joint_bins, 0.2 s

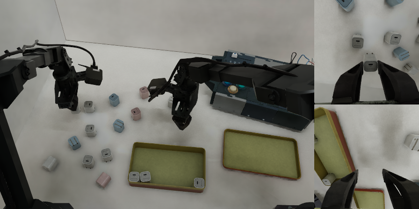R joints 33 33 2 6 61 -40, 343 -39 74, -16 2 -99, 94 -32 -16, 52. L joints 3 26 13 0 56 84, 399 318 80, -9 0 -100, -99 -13 9, 29. Camera -110 44 820, 57 0 -82, 0 -100 0

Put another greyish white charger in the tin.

126 139 108 123 133 135 198 117 122 138 128 130 120 58
